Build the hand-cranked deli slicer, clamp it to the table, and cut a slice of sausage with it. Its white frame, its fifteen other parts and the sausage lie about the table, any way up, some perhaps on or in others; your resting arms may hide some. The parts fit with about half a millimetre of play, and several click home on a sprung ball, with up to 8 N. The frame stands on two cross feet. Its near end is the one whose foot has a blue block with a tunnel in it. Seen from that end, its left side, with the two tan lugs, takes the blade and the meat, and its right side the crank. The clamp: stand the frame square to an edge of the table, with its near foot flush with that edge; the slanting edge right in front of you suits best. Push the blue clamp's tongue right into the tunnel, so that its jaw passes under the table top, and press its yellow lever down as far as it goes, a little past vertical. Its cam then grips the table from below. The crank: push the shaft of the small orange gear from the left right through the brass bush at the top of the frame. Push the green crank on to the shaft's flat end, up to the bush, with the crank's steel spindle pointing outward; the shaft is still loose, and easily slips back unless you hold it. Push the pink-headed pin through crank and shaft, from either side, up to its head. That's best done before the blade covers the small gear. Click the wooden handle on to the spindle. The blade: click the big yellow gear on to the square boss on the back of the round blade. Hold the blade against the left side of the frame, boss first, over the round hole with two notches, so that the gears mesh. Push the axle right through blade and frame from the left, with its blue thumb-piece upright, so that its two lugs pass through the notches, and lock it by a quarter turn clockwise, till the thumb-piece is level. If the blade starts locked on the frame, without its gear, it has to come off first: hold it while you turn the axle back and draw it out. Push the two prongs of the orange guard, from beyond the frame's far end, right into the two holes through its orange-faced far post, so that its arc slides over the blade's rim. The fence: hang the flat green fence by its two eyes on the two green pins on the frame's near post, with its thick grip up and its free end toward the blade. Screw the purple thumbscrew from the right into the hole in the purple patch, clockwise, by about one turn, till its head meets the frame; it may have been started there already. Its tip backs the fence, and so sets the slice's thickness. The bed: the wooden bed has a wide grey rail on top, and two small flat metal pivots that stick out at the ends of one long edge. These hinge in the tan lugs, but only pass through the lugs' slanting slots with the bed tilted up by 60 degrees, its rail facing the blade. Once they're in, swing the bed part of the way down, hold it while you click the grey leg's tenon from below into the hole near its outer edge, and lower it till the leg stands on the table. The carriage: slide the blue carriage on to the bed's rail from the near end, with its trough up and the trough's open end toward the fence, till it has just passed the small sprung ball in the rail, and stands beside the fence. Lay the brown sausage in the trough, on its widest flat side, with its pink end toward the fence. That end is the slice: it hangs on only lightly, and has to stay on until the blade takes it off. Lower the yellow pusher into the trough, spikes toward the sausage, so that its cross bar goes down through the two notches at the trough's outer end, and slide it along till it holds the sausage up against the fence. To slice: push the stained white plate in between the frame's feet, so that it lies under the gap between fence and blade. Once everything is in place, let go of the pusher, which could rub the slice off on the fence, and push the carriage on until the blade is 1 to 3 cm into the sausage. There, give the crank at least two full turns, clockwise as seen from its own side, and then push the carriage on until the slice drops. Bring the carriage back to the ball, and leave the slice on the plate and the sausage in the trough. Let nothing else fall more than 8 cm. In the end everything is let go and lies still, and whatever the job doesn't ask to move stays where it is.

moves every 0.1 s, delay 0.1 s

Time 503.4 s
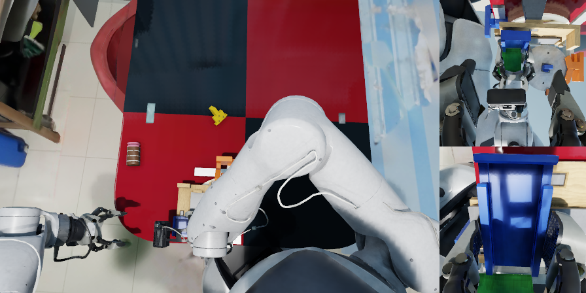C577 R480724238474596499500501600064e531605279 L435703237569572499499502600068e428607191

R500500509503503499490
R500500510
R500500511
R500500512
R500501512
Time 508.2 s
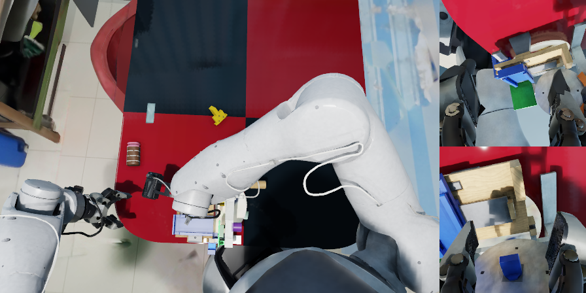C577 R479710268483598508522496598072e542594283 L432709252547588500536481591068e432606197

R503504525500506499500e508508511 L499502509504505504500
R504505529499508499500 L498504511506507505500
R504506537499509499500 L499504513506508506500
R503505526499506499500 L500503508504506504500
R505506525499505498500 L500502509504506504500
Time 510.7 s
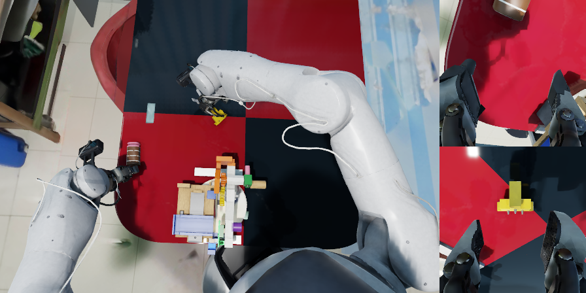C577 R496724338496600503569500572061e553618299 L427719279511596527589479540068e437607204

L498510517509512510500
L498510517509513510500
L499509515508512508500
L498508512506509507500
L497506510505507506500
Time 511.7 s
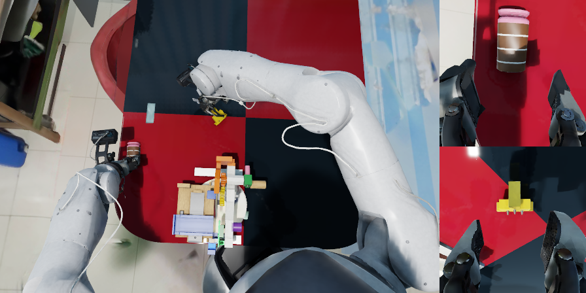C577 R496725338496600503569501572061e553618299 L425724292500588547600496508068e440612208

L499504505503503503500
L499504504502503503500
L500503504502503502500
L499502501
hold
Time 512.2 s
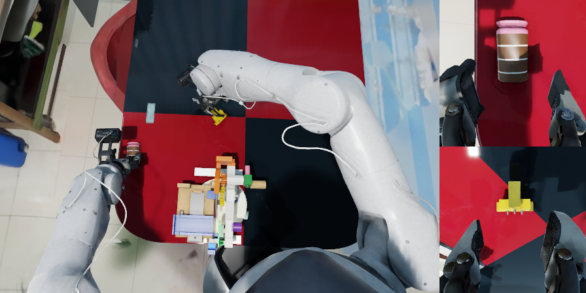C577 R496725338496600503569501572061e553618299 L425725294499586551600499503068e440615209

hold
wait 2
L499513500
L499523501
L501527499
L501522500
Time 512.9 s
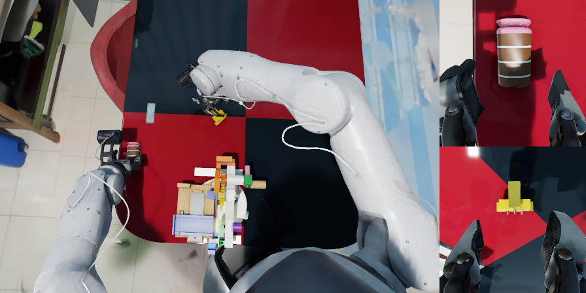C577 R496725338496600503569501572061e553618299 L425732294499586551600499503068e441619210

L500514501
L500511503
L500509505
L500509504
L501508503
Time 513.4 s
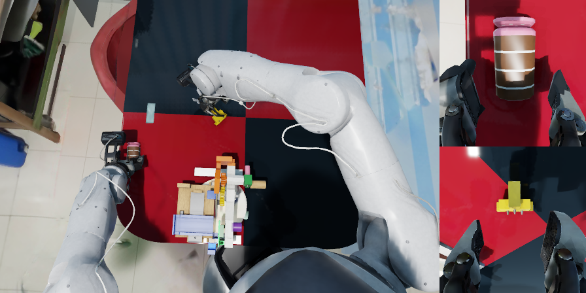C577 R496725338496600503569501572061e553618299 L424738295499586551600499503068e442626211

L501507503
L501507504
L501507504
L501505503
L502502501
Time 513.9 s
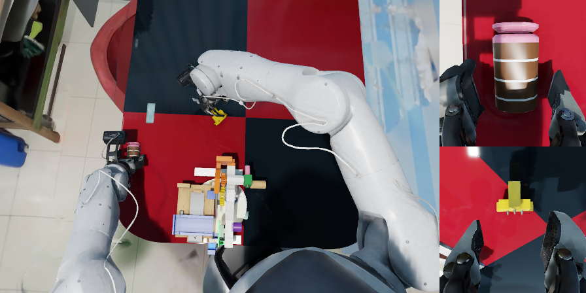C577 R496725338496600503569501572061e553618299 L424741297499586551600499503068e444630212

hold
hold
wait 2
L500500501500500500460
L500500501500500500460
L500500501500500500460
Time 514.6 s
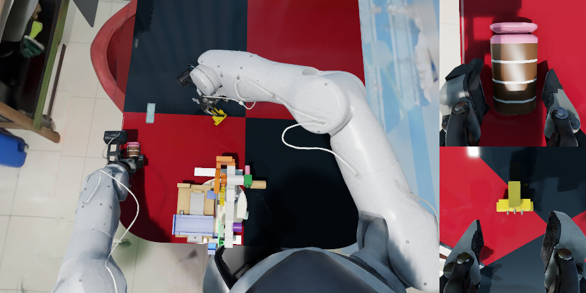C577 R496725338496600503569501572061e553618299 L424741297499586551600499503045e444630212

L501500500499500500460
L501500500500500500460
L501501500500500500460
hold
hold
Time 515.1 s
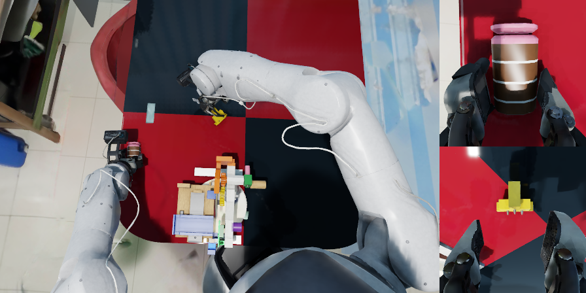C577 R496725338496600503569501572061e552619299 L424741297499586550600499503045e444630212

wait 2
R499505500500500500479
R499511501501500500479
R498517501501499501484
R498519501500499500494
R499517501
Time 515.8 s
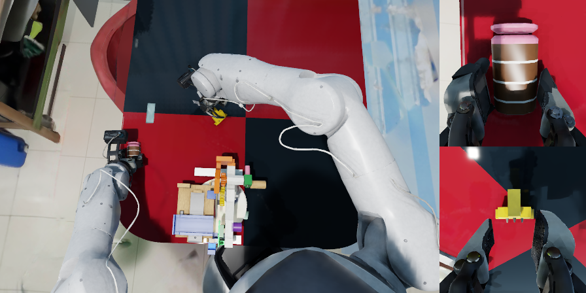C577 R496731339495600503569501572037e552622299 L424741297499586550600499503045e444630212

R499513500
R499510500
R498508500
R498507500
R498506500
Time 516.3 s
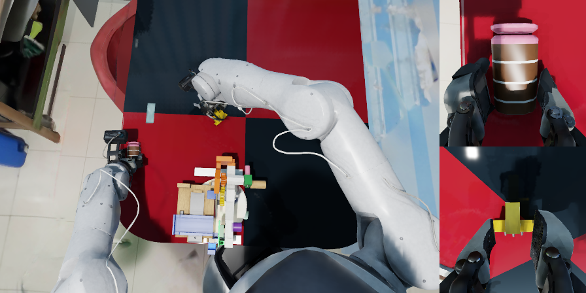C577 R496736339496600503569500572037e550627298 L424741297499586550600499503045e444630212

R498506500
R498505500
R498505500
R498503500
R498501500
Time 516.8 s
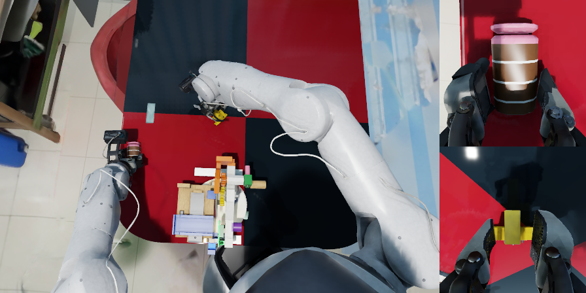C577 R496739339496600503569500572037e549629297 L424741297499586550600499503045e444630212

R498500500
R498500500
R498499500
R498499500
R498499500
R498499500
R498499500
R498499500
R498499500
R498499501
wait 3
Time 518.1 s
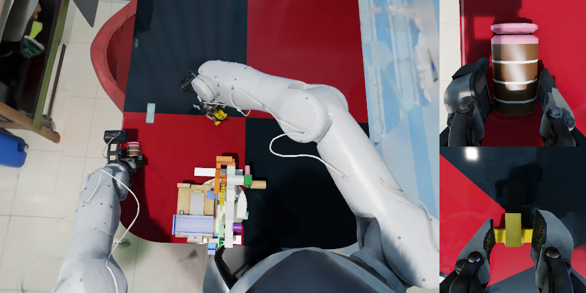C577 R496738339496600504569500572037e549630297 L424741297499586550600499503045e444630212

hold
R500500499500500500464
R500500499500500500464
R500500500500500500478
R500500500500500500486
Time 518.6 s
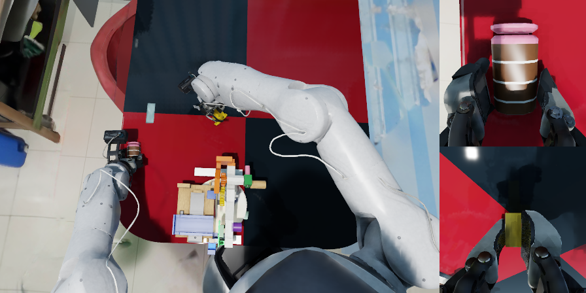C577 R496739339496600503569500573015e549628297 L424741297499586550600499503045e443628211

R500500500500500500486
R500500500500500500486
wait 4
R500480499500504500490 L502478498500502500490
R499460497500507500490 L504456495500504500490
R494465497501512502490 L507452494502509501490
R494482496501516502490 L513463489502514501490
R498495494499511500490 L513481487500511500490e491478488
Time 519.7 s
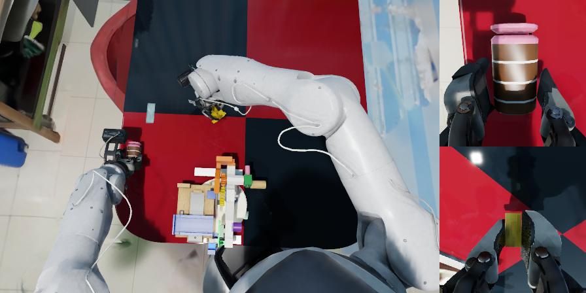C577 R495728337496600505580500560015e551621298 L430728292507587549599499489045e441616209

R496497495499512500490 L511481488501511501490e490481487
R495499494500516500490 L518479486502514500490
R495500494500510501490 L514483492502510500490
R496501492500511500490 L511483490501510500490
R497501493500516500490 L517480484501515500490
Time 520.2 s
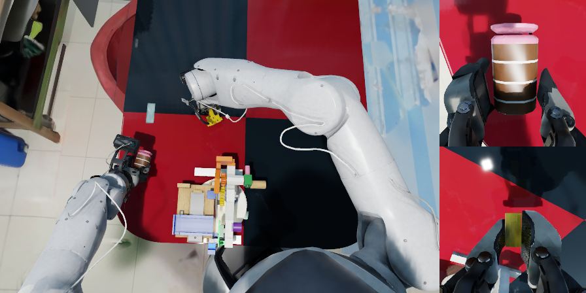C577 R493727335497600506591500541015e551621298 L438722284517587546595499468045e438606204

R497501494499510500490 L511483490502510501490
R497501493499511500490 L511484489502510501490
R496501493500517500490 L518482484501515500490e495484486
R496501493500511501490 L512485490501510500490e495489489
R498502493499511501490 L513486491502510500490
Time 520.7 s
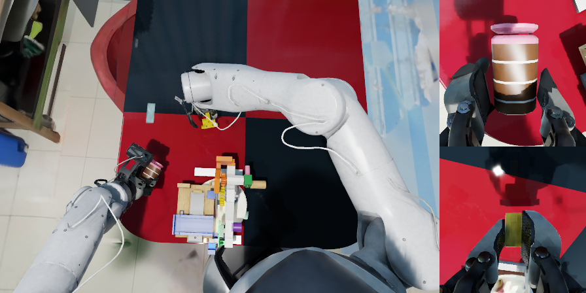C577 R490728331498600506598501519015e551623299 L447716276526587541585499448045e437599200

R497501492499517500490 L520485485502515500490
R495501490499519500490 L523485480501517500490
R494502490499519500490e497503499 L522486480501517500490
R495502490499519500490e492495496 L523489480501518500490e495493489
R497501493501518499490 L523492480501518500490e494496489
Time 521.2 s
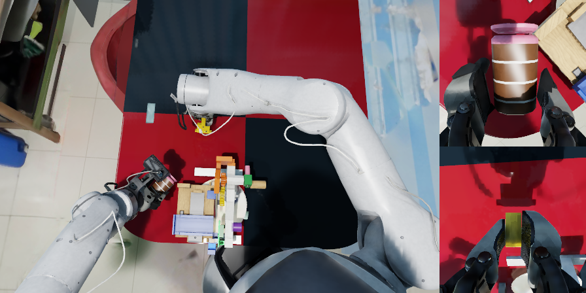C577 R488729326500600505599501484015e551625298 L458712265537587531565499424045e437593197

R496498494502518500490 L525493481501517499490
R496499492501518500490 L526494481501517499490
R494500491500518500490e489493494 L525497481501518499490
R494501490500518500490e486492492 L525499480501518499490
R496499495502517499490 L526501480501518499490e497503498
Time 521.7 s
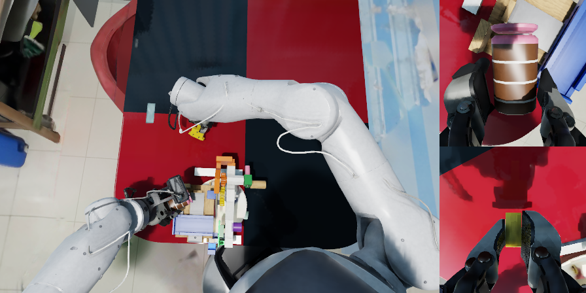C577 R486729322501600505587502451015e547624296 L471712254546587517537499407045e436593195

R495498494501518499490 L527502479500518499490e497504499
R495499492500518499490 L526502480501518499490
R495500493500518500490 L526502479501518499490
R496501493500518500490 L527503479500518499490
R496501492500518500490e512524508 L527503479500518499490
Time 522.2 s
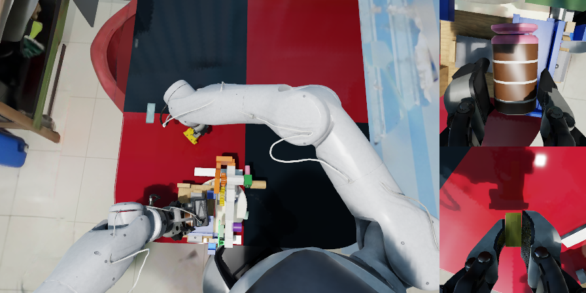C577 R483729318504600506566502425015e545625295 L483714242549587501504499400045e436594196

R496502492499511501490 L517500488500511499490e500503502
R497503491498512501490 L507498497e497503498
R497502492499517500490 L501498503
R494502488498519501490 L500498503
R495502489498519501490 L500497503
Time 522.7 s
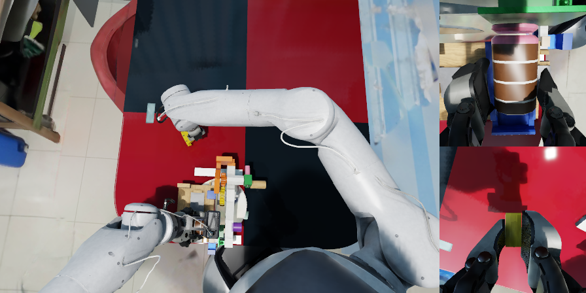C577 R481729315505600505543503410015e548634296 L488715238550587496494498400045e437595198

R495505489499519500490 L500497503
R495508490499519500490 L500497503
R496511492499511500490 L500497503
R498511495499504501490 L500497503
R500509498e504519497 L499498502
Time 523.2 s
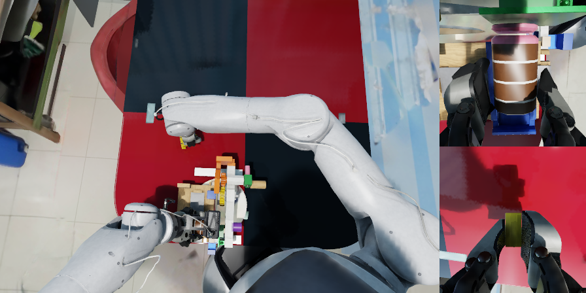C577 R478733311505600503519502402015e548642295 L488715238550587496494499400045e437595198

R501508500e504521496
R500509496
R501507498
R500506499500501500490
R500506500e500513495
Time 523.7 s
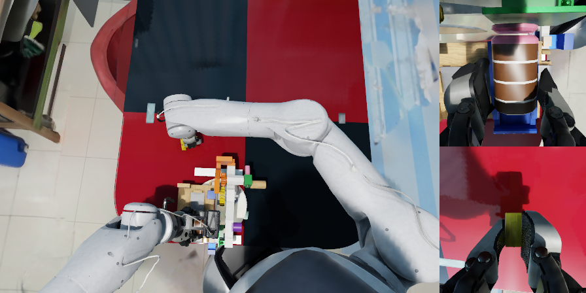C577 R478736311505600503518502402015e549647294 L488714239550587496494499400045e437595198

R500504500e501514495
R500503496
R500501498
hold
hold
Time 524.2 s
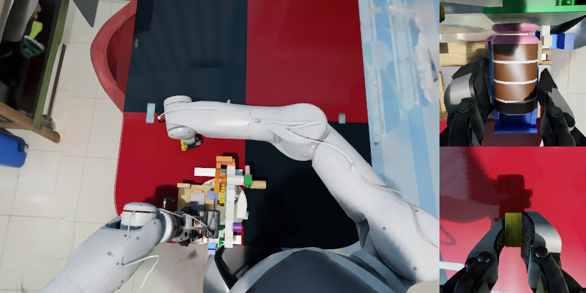C577 R478737311505600503518502402015e549650293 L488714239550587496494499400045e437595198

hold
R501502500
R501504500
R500506500
R500506500
R501504500
R500500500
hold
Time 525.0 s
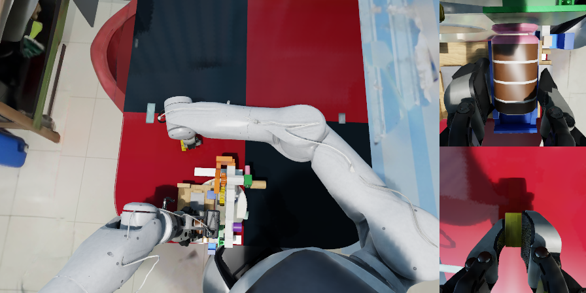C577 R478739311505600503518502402015e548651292 L488714239550587496494499400045e437595198

R500499500
R501498500
hold
R500499501500500500522
R500499501500500500522
R500499501500500500517
hold
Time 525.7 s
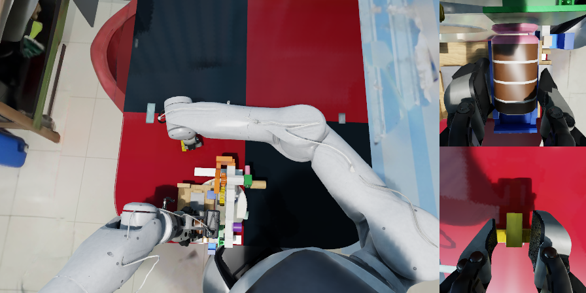C577 R478739311505600503518502402034e549651292 L488714239550587496494499400045e437595198

hold
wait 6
L500503500501499501490
L499506501501498502490
L500504499
L501505498
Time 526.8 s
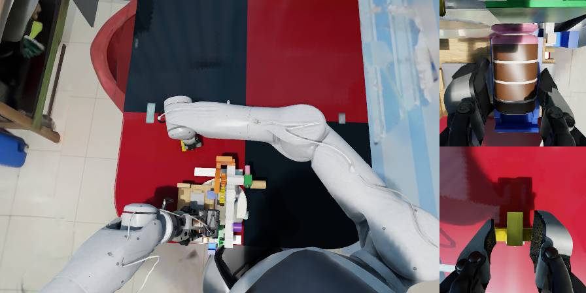C577 R478738311505600503518502402035e548651292 L487715239548588498496500400045e437596198

L501507498
L501507499
L501506500
L501507500
L500508499
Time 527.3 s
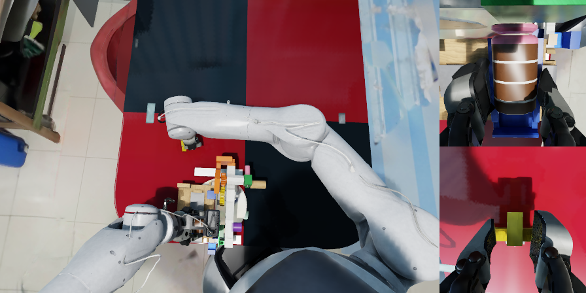C577 R478738311505600503518502402035e548651292 L487718239549587498496500400045e437597199

L500506499
L501505500
L501505500
L501504499
L501502499
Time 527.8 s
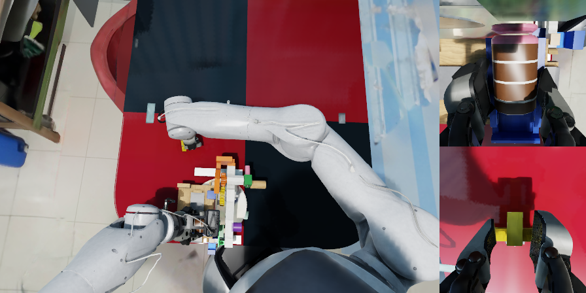C577 R478738311505600503518502402035e548651292 L487720239548587498496500400045e437599200

L500500500
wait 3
L500500500500500500515
L500500500500500500515
L500500500500500500513
hold
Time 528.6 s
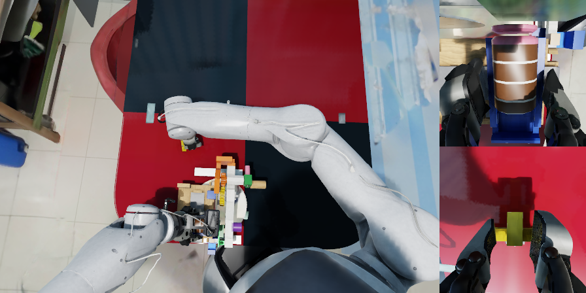C577 R478738311505600503518502402035e549650293 L487720239548587498496500400059e436598199

hold
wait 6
R499479500500500502500 L488483500499497500500
R499459499500500503500 L476465500499494500500
R499464502499500510500 L474471504498488501500
R501482503497500516500 L479486502497483500500
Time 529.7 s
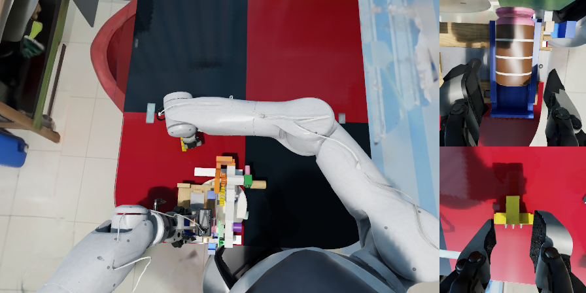C577 R477728310499600502519502402035e556648296 L480711240549587501506498400059e435593193

R508496504497501517509e549512513 L483496499496482500500e491498483
R510501503497501517509e549516507 L483499499495482500500e491500485
R509504499495501517510 L485499499495482500500
R510504501496500516506 L484499500495482500500
R510504502497500516507 L484499500495482500500
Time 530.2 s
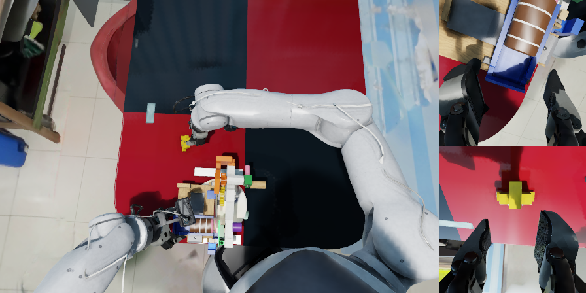C577 R480726311467594496518502402048e577651301 L472709240547588509538489408059e432590187

R510504501497501517505 L483500500495482501500
R511504501496501517507 L484499499495482501505
R511505501496500516505 L484499499495482500505e495499487
R511505503497501515507 L484499499496482500500e494500486
R510505502497501516505 L485499500496481500500
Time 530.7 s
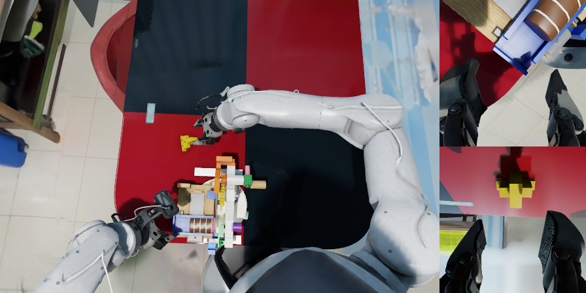C577 R482727312440579491517502401058e593654300 L463709240542589517566482427063e432588182

R508504500498500509500 L485499499495482500500
R506505500 L484499499495482500500
L484499499495482500500
L484499499495482500500
L484500499495482501500e496501489
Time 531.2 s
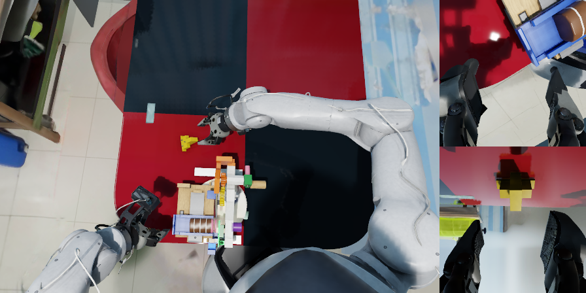C577 R485728312434574490517502401060e599655298 L455708240536591522587477456063e431587179

L484500499495482501500e495502488
L487498500496482499505
L486498500496482499505
L485499499495482500505
L484499499495482500500
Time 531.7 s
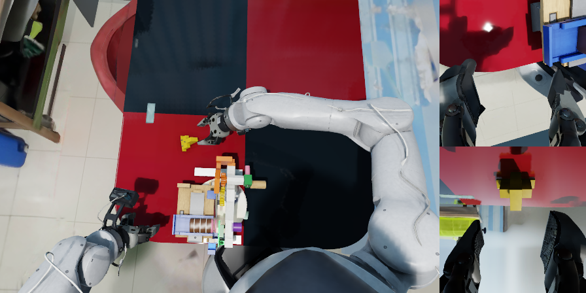C577 R484728312434574490517502401060e598655298 L448708240528593525596475486068e430587175

L484499500495482500500
L483499500495482500500
L484499500495482500500e496504492
L484499500495482501500e495505491
L486499501496482500500
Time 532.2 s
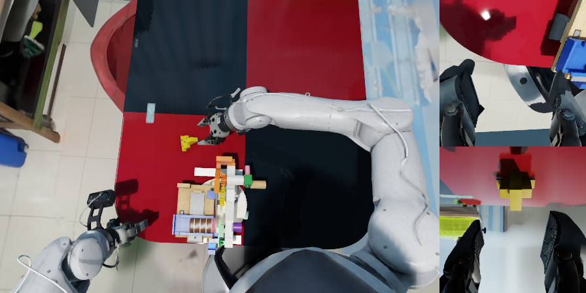C577 R484728312433574490517502401060e598655298 L438707240518595524594476524070e429587173

L486499501496482499500
L486499500495482499500
L486499500495482500500
L486499500496482500505
L486499501496482500505
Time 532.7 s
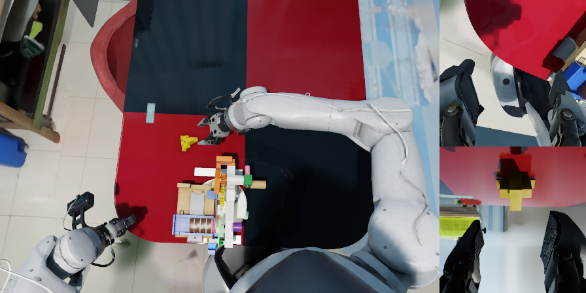C577 R484728312433574490517502401060e598655298 L431707240511597521582479553071e428588172

L485499501495482500500
L485499501495483500500e495508499
L486500501496483500500e495509498
L487500501496482499500
L486499501496482499500
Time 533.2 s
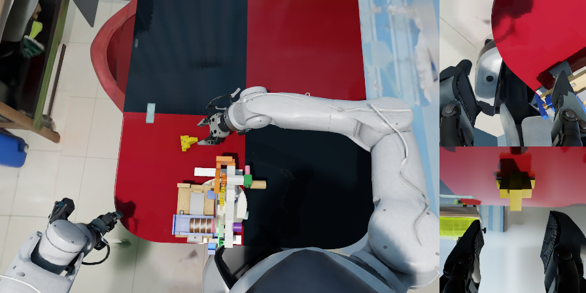C577 R484728312433574490517502401060e598655298 L422706239504599515557485581074e427591172

L485499502496482500500
L485500501495482500500
L486500501495482500500
L492500502498490500500
L494500502498492500505
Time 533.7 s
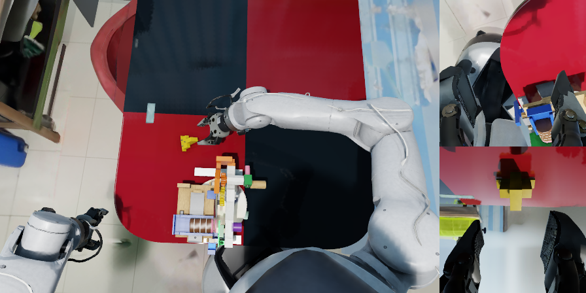C577 R484728312433574490517502401060e598655298 L415706240501600508531492595074e426593175

L492500500497489500505
L491500501497489500500
L496500501499494500500
L497500501499496500500e507494511
L497500500498494499500e508492514
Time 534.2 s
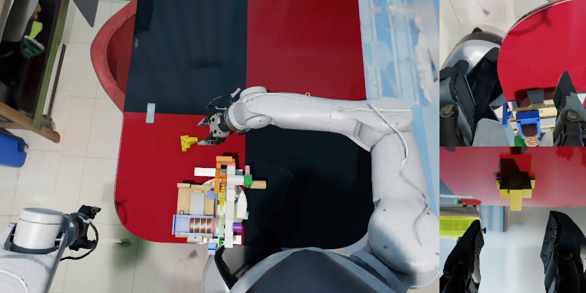C577 R484728312433574490517502401060e598655298 L412706240500600505516495599079e427594177

L492499499498493501500
L493500499498493501500
L495500499498493500500
L497501500498496499500e508494513
Le508493512
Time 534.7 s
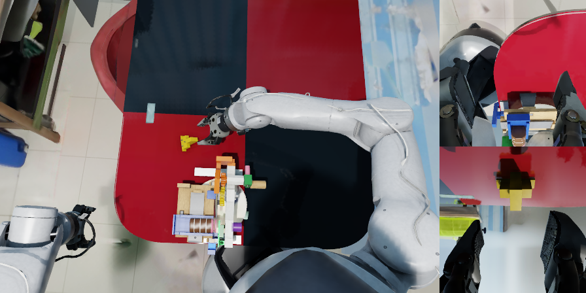C577 R484728312433574490517502401060e598655298 L409705240501600502504498600079e429592180

L498500499
hold
hold
hold
hold
R497504499500500500479
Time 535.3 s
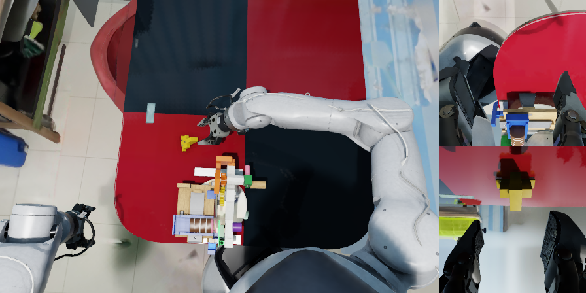C577 R484728312433574490517502401060e598656298 L409705240500600501505499600079e430591183

R493508498499501500479
R489513496499501499484
R488516496499500499495
R489515495
R493511496
